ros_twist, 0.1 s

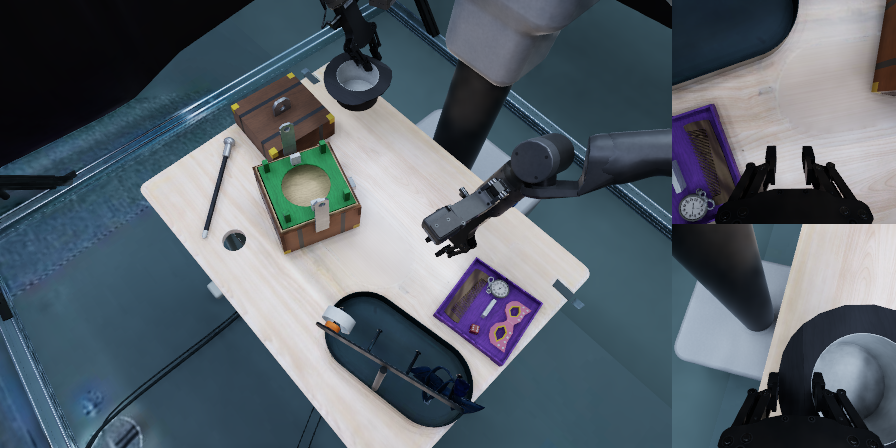R 160 -179 149, -14 56 -81, 97 24 0, 30. L 366 206 114, 39 -18 -90, -20 -97 11, 25. Camera 731 332 879, -30 -33 -90, -74 67 0

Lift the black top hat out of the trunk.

right_twist: {linear: {x: -0.022, y: -0.050, z: -0.023}, angular: {x: -0.01, y: 0.05, z: -0.02}}
right_gripper: {position: 0.000}
left_twist: {linear: {x: 0.004, y: -0.056, z: 0.022}, angular: {x: -0.05, y: 0.02, z: -0.12}}
left_gripper: {position: 0.026}
